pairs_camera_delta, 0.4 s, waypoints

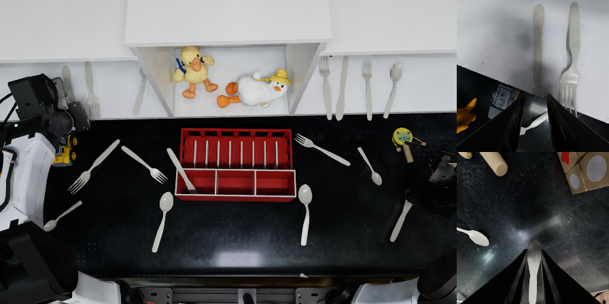R 468 119 804, 2 24 97, 84 51 -14, 19. L -389 -89 792, -20 -23 95, 95 -30 12, 32. Camera 848, -2 -27 -96

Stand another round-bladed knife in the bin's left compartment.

R: position x=+7 y=-13 z=-16 rotation rx=+2.0 ry=+1.9 rz=-0.6 grip=-5 | L: position x=-4 y=-16 z=-12 rotation rx=+3.6 ry=+1.4 rz=-0.8 grip=+1
